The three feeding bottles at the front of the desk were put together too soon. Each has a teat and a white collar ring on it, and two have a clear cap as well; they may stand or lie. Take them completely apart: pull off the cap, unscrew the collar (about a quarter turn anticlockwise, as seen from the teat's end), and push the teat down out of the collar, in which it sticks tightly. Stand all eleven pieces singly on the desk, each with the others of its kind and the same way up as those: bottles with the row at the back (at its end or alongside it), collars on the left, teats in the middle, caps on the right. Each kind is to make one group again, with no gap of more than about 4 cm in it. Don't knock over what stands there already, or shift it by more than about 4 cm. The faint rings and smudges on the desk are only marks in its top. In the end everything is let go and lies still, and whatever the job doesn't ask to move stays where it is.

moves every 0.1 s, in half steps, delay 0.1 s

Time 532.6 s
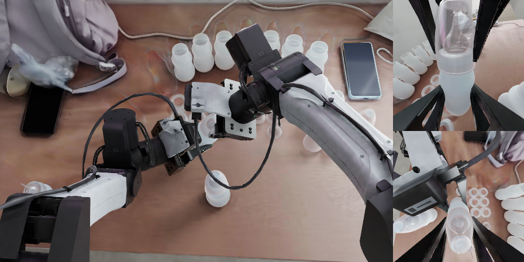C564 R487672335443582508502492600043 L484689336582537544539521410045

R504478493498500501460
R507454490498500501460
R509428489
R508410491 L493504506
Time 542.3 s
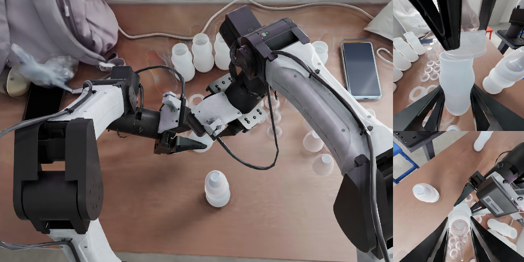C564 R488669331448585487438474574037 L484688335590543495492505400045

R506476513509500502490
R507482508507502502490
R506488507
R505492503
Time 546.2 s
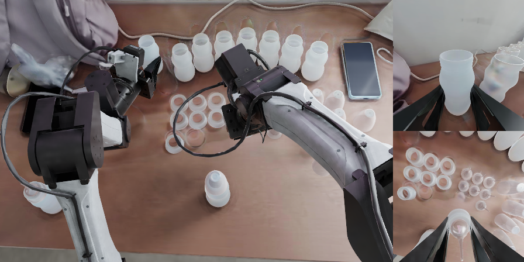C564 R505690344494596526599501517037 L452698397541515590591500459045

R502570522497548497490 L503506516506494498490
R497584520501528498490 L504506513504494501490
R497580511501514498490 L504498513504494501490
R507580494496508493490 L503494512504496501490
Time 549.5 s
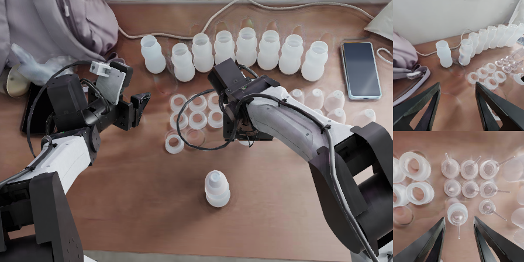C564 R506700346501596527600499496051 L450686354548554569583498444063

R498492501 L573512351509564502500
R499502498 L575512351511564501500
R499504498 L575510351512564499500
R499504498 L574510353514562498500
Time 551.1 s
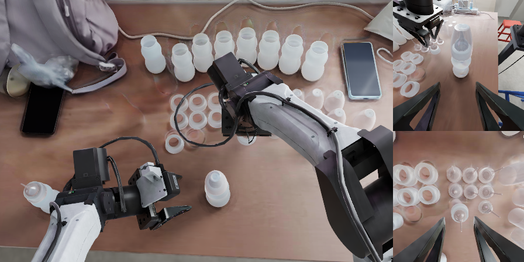C564 R505699347501596527600500496051 L473692305581553526530501405063

R501506498 L503498495
R501506498
R501506498
R501506498
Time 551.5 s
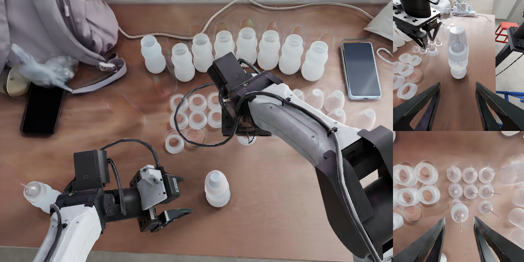C564 R505699347501596527600500496051 L473692305581552526530501405063

R501506498
R501504498
R501504498
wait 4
R502502499500500500460
R502502499500502500460
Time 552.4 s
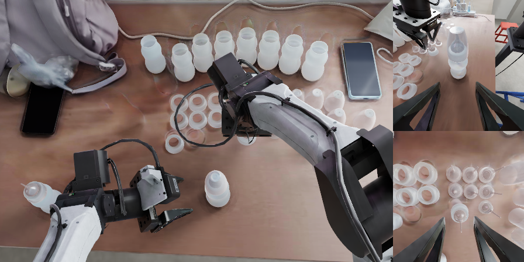C564 R505699347501596527600500496022 L473692305581552526530501405063

R501502498500502500470
R501502498500500500488
hold
R503502497
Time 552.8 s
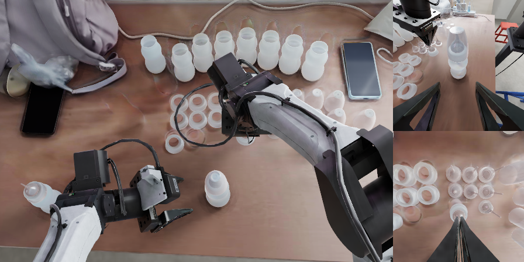C564 R505699347501596527600500496005 L473692305581552526530501405063

R507522488495500497500
R508542479489500497497
R511554474486500496497
R513566467484500494497
R516574464481500493497
R517582459479500492497
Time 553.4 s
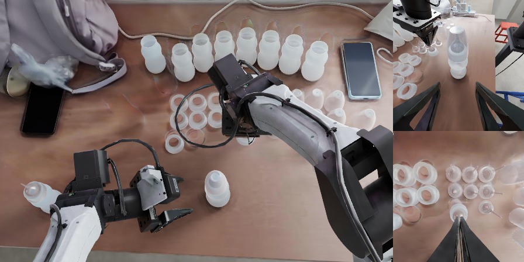C564 R506699346501596527600501496005 L473692305581552526530501405063

R519588457476500490497
R520594455474500489497
R521600452472500489497
R522606448469500488497
R523612445469498488497
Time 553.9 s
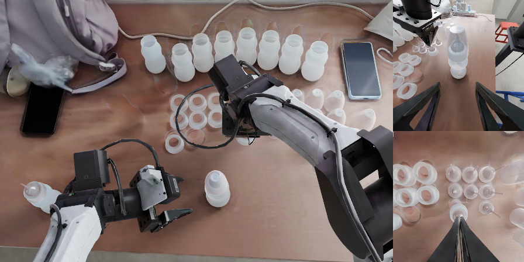C564 R506701346501597526600500496005 L473692305581552526530501405063

R525616443467498487497
R500500500500500500497
R500500500
R502502499
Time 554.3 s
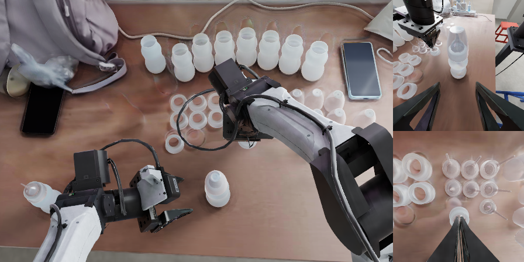C564 R506703345502597525600499496005 L473692305581552526530501405063

hold
R499502498498500501540 L518512505504500484514
R499502498498500501540 L539522512508500471514
R499502498498500501536 L551524504499502461507
R499502498500500500514 L554522491483506457500
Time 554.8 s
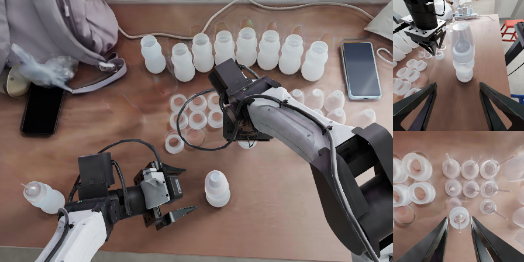C564 R506703345502597524600499496049 L477695309585542533529514405076

R501512496500500500506 L548518486478506461500
R500522494 L543516483477508465500
R500530492 L543520483476514467500
R498532492 L544526487474520470500
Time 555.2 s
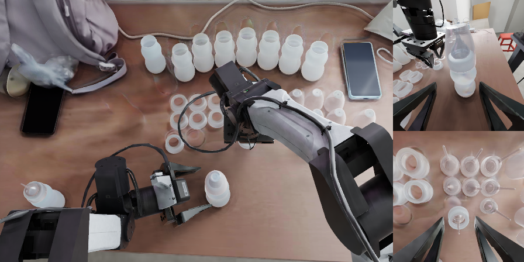C564 R507706344502597524600499496055 L485698311593524529526513404077

R498522492 L538526487474530470500
R495512497 L532520488476536469500
R494502502 L522504496489528476500
R492502502 L514498490490520486500
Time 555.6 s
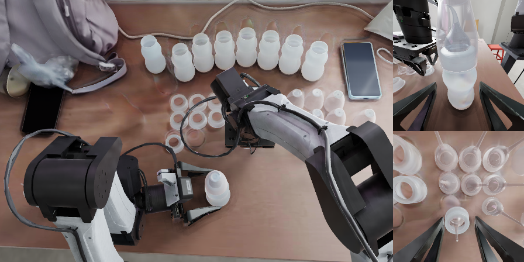C564 R507708343502597523600499495055 L489702310598514516516504401077

R492502502 L507496490491512492500
R492502502 L506494498499508496500
R496502499 L505492503503506497500
L505494503503504497500
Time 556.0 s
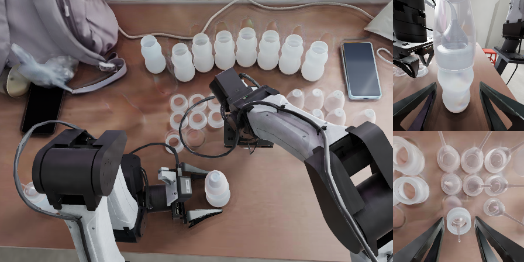C564 R506708343502597524600499496055 L490702308599513512512498401077

L503494503
hold
hold
hold
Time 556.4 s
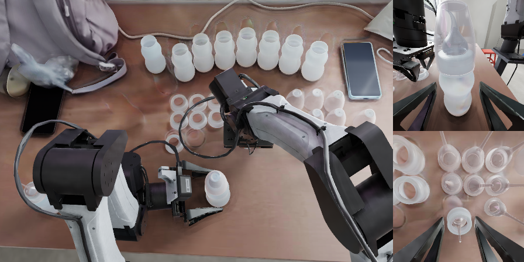C564 R506708343502597524600499496055 L490700309599511511511501401077

L500504500
hold
hold
hold
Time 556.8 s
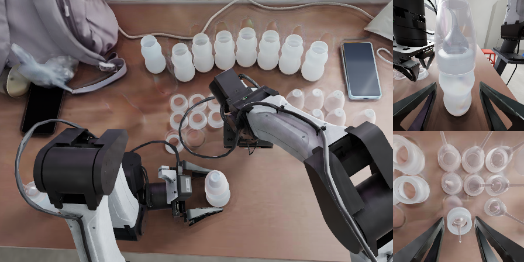C564 R506708343502597524600499496055 L490701309599511511511500401077

hold
R501498502500500500460 L500500500500500500460
R501498502499500498460 L500500500500500500460
R501498502499500498464 L500500500500500500460
R499496502500500500464 L500500500500500500460
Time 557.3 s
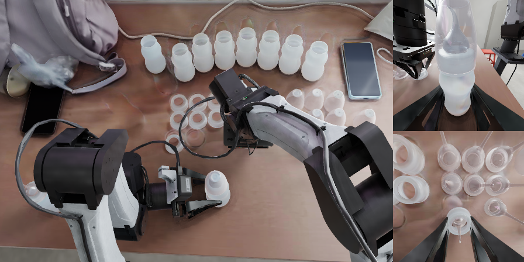C564 R506708343502597524600499496037 L490701309599511511511500401045

R496486509500500500464 L501482502502500501460
R494478514 L501464502503498503460
R492460517 L501446502512494513490
R491442519 L499438504523490520490
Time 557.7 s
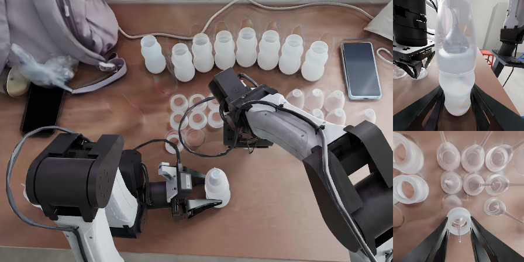C564 R506707343503598522600498496037 L490698308599514509511491401045

R492416515507500502490 L498454509532492518490
R494394514507500504490 L498478513531494512490
R464398513512482507490 L497498511517496508490
R432404516515466510490 L498498509512496505490
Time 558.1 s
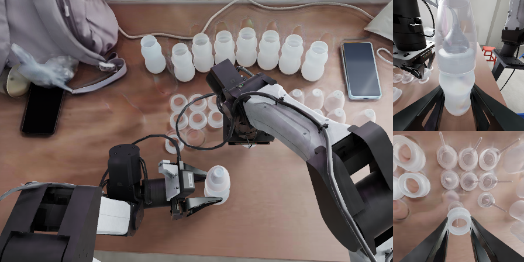C564 R505699343504598519600496499038 L490693308597520513513500401045

R395444510514440511490 L498494509513498502490
R372484504509422510490 L500492508511498503490
R401532502504436505490 L499494504509498502490
R432566503501454504490 L499494504506500500490
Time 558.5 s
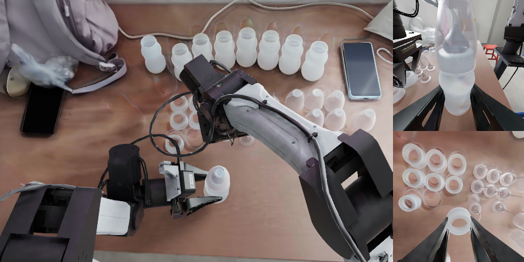C564 R488700343494597523595498530038 L490692309597520515514505401045

R470560505501476502490
R492548500501488502490
R498536494498492501490
R500530494496494499490
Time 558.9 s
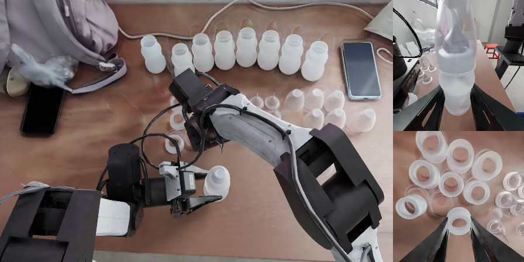C564 R485707344492597524594499535038 L490692309597520515514506401045

R498518494496494501490
R499510496
R499506496
R499506496
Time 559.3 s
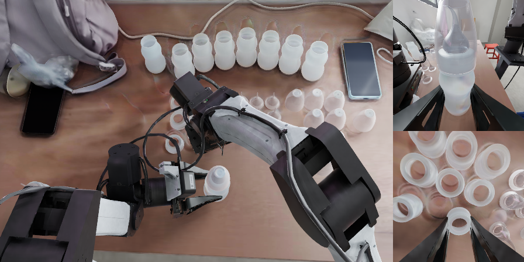C564 R485708344493597523593498536038 L490692310597520515514506401045

R499506496
R499506496
R501506496
R501506496
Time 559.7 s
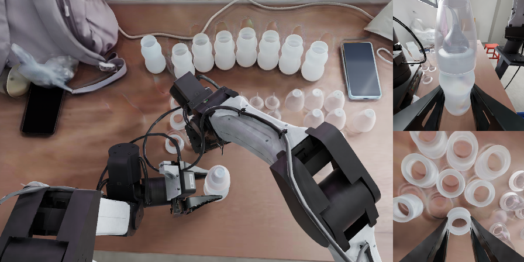C564 R485708344493597524593498537037 L490692310597520515514506401045

R501506496
R501506496
R501506496498500501521 L501500498
R501506496498500501521
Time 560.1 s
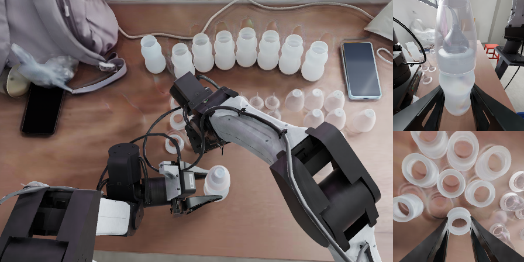C564 R485708344493597524593498537039 L490692309597520515514506401045

R500474494498500501517
R501436498
R505390494506486505500
R501344504519474513500
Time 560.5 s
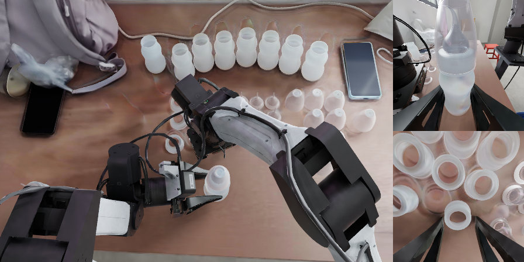C564 R488709339496598517592497538056 L490692310597520515514506401045

R505304503528456523500
R512290492533444526500
R534308475530436524500
R553332459527430519500
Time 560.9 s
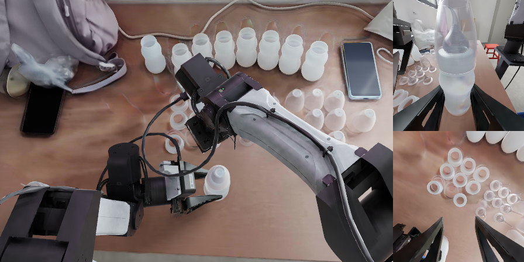C564 R490677337477593527578502563056 L490692310597519515514506401045

R574380432526424517500
R587414412528422519500
R595438397528422519500
R593440398529422521500
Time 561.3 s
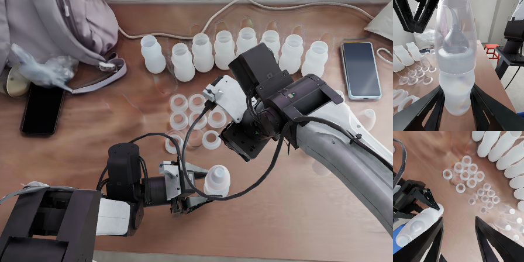C564 R504667325462589525555501583056 L490692310597519515514506401045

R575440409527428519500 L524494512504494513490
R558440420524436518500 L547488526510488526490
R526452453521454515500 L563480544517480537490
R505466476516470512500 L564478569523472543490
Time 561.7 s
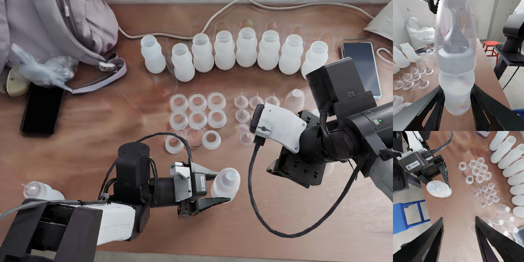C564 R516660312449584519528495596056 L499690309594530514511511401045

R498478486510484507500 L538486566520472532490
R501482489506492505500 L512492555514476521490
R504484491504496505500 L497500538507482510490
R504484491 L500494527506490507490
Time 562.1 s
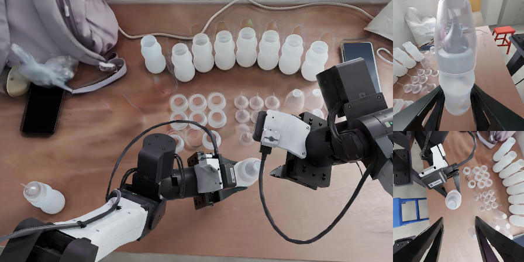C564 R515659312446582518522493597056 L501690314589539524518517403045

R504484493 L502488522507494502490
R503488495 L504486520507496502490
R502494499 L504488513
L502494508
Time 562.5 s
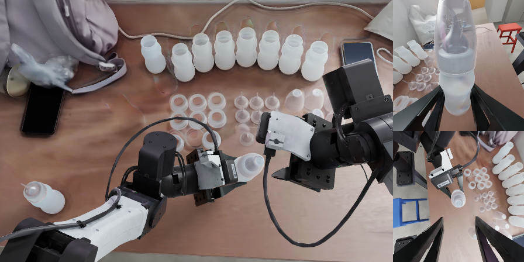C564 R515658311445581518522493597056 L501689317588540527520520404045

L501498504
hold
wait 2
R483518507500502500508
R467536514500502500508
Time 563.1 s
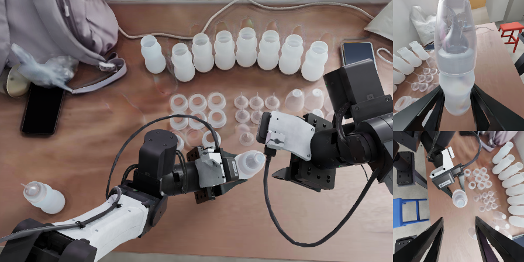C564 R515658312444580520522491597062 L502688317588540527520521404045

R455558515
R449574511493502498500
R457576510491504496500
R462570507491504496500
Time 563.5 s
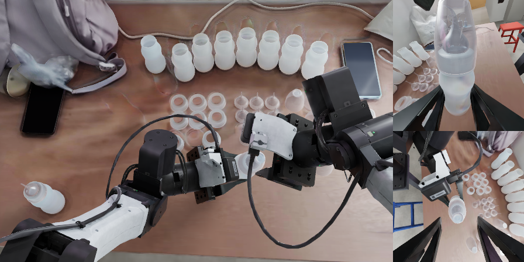C564 R507666315442579521521490597064 L502688317588540527520521404045

R478550502493504496500
R489534497492504494500
R495522497494504495500
R494520500496502495500
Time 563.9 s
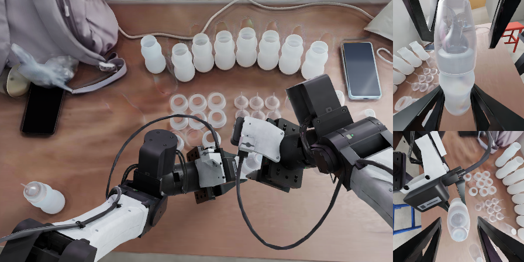C564 R505669315442579520522492597064 L502688317588540527520521404045

R496520499496502495500
R496520499496502495500
R498516499
R498510501
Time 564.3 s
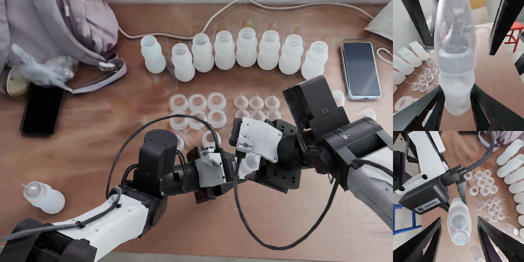C564 R505671315444581519523493597064 L502688317588540527520521404045

R498504501
hold
hold
hold
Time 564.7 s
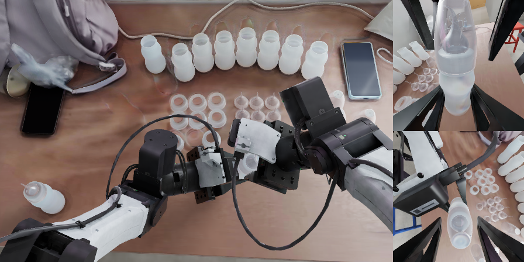C564 R505671315444581519523493597064 L502689317588540527520521404045

hold
R500500500500498500460
R500500500501498502460
R500500500501498502460
R499500498501498502460
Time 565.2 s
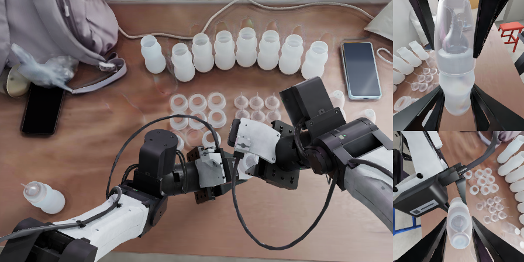C564 R505671315445581519524493597043 L502689317588540527520520404045

R502476493501498502460
R507452488501498502460
R507426488
R507406490506498505490 L497500505
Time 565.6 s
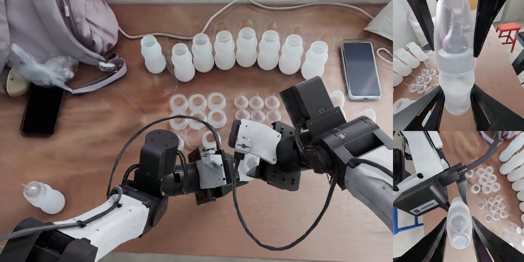C564 R506669313447583515523497597043 L504687315590537522515520403045

R507388494510498507490 L493504510501490502490
R507376494514496511490 L486516515498486507490
R527374498514504513490 L479530514495484512490
R547372503512512513490 L473546516492480517490
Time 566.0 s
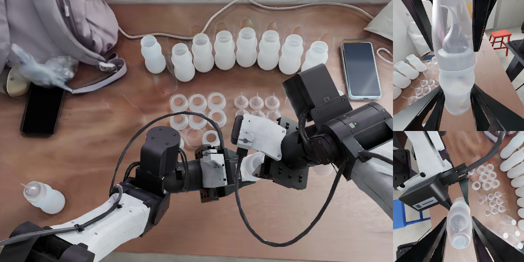C564 R509660311450585514525499597043 L507680314594530518511523403045

R579422521507540510490 L465564516491476519490
R606476542503568503490 L461568518491474519490
R617540551490584495490 L478536504496488509490
R627580550476592490490 L491516498499496504490
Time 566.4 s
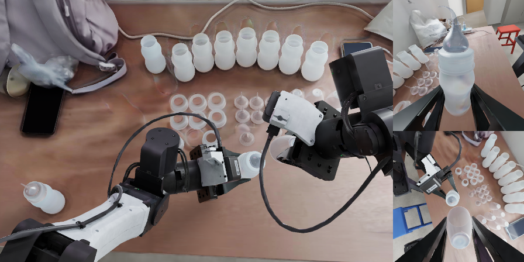C564 R523656317453584528549499587043 L502688317588539527520520404045

R634584550474598489490 L496506495
R636586552476600488490 L500500494
R637588549473602487490 L502498493
R641590546473602487490 L503496495
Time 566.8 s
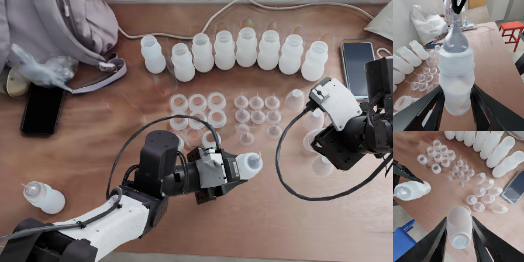C564 R545673327476591535588504548043 L502689317587540528521521404045

R643588546473604487490 L503496495
R644588543475604486490 L503496497
R625586536478592488490 L503496497
R607582531483582486490 L503496497
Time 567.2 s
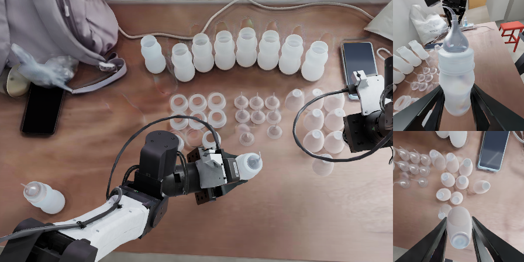C564 R564690334496596528600503502043 L502689317587540527520521404045

R573578520491554490490 L501496498
R550578513497534490490
R532568497498520494490
R524558491494512495490
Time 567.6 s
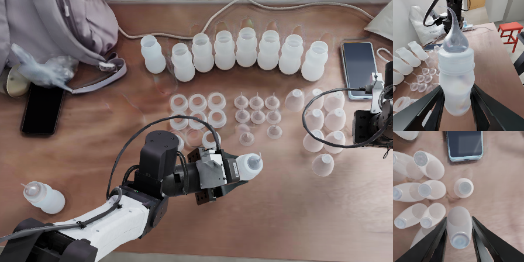C564 R569703337502596527599501487043 L502689316588540526520520404045

R522536491496510495490
R520524496498508494490
R520512496498508494490
R520508496499506496490
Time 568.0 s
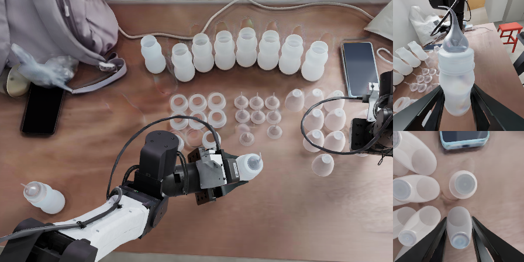C564 R569706336503597526599501486043 L502689316588540526520520404045

R520504498499506496490
R518504497499506496490
R518502497499506496490
R518504497499506496490
R518502497499506496490
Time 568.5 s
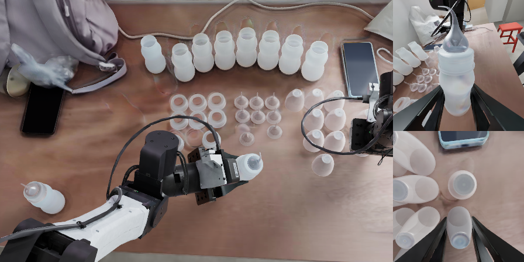C564 R570707337503596526599501485043 L502688316588539526520520404045

R513502496499504496490
R510502497
R508502498
R507502496
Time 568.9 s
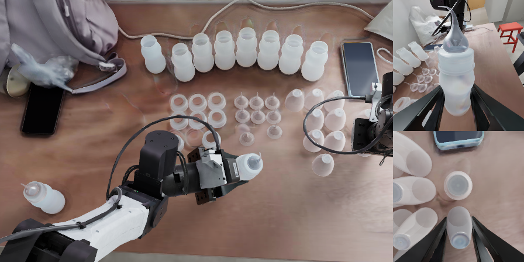C564 R571707336504596526599500484043 L502688316588539527520520404045

R506502498
R505502496
R505502496
R503502497
R503502497498502499517
R503502497498502499517
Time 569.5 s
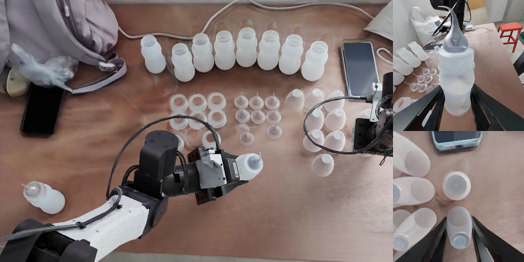C564 R571707336505596526599500483043 L502688316588539527520521404045

R501472498498500499514
R494436500
R486394508507494502500
R482354532521490502500
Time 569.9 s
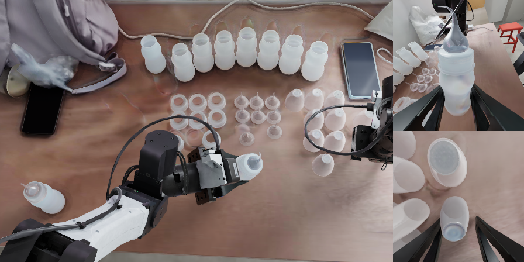C564 R572706330505599515598497482058 L502688316588539526520520404045

R443350525535462506500
R401370502539436512500
R364390475534414517500
R343408454529402521500
